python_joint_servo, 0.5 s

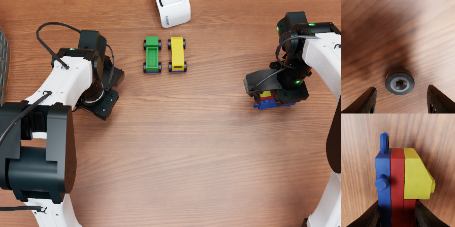R joints 2 119 87 -65 2 -93, 363 -240 51, -8 -4 -100, 99 11 -9, 30. L joints -5 116 75 -51 -1 21, 350 211 30, -2 0 -100, -47 -88 0, 44. Camera 24 60 916, 33 -3 -94, -4 -100 2
right.servo_j([0.032, 2.079, 1.512, -1.129, 0.029, -1.629])
right.gripper.move(0.030)
left.servo_j([-0.080, 2.019, 1.307, -0.886, -0.018, 0.371])
left.gripper.move(0.044)

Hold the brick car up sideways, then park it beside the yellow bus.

right.servo_j([0.083, 1.722, 1.000, -0.573, 0.076, -1.552])
right.gripper.move(0.000)
